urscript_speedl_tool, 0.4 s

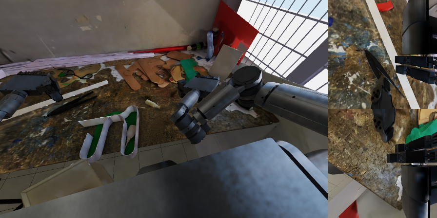R 174 470 430, 8 99 -9, -98 6 -21, 17, tips -112 -54 140, -117 -85 139, -77 -85 133, -51 -80 42, -35 -101 41. L -623 467 446, -10 100 -1, -80 -7 60, 46, tips -110 54 143, -120 101 144, -97 119 145, -47 84 40, -28 104 41. Base. Head -14 52. Camera 568, 0 79 61, 100 0 0

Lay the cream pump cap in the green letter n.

speedl(in_tool([-0.096, 0.252, -0.016, -0.73, -0.24, -0.77]), a=5) # right
rq_move(236) # right
set_thumb([0.000, 0.000, 0.000]) # right
set_index([0.000, 0.000, 0.000]) # right
set_middle([0.000, 0.000, 0.000]) # right
set_ring([0.000, 0.000, 0.000]) # right
set_little([0.000, 0.000, 0.000]) # right
speedl(in_tool([0.000, 0.000, 0.000, 0.00, 0.00, 0.00]), a=5) # left
rq_move(187) # left
set_thumb([0.000, 0.000, 0.000]) # left
set_index([0.000, 0.000, 0.000]) # left
set_middle([0.000, 0.000, 0.000]) # left
set_ring([0.000, 0.000, 0.000]) # left
set_little([0.000, 0.000, 0.000]) # left
set_base([0.000, 0.000, 0.000])
set_head([0.00, 0.00])
